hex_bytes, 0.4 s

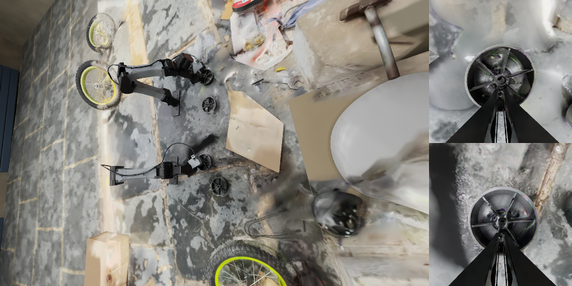R -498 809 -22, 28 94 18, 51 1 -86, 11. L -482 802 546, 30 94 16, 48 -1 -88, 11. Camera 842, -43 89 12, 90 44 0

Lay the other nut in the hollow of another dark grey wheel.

80A8007F77FA80D7FEA6E802807801800800800FFF
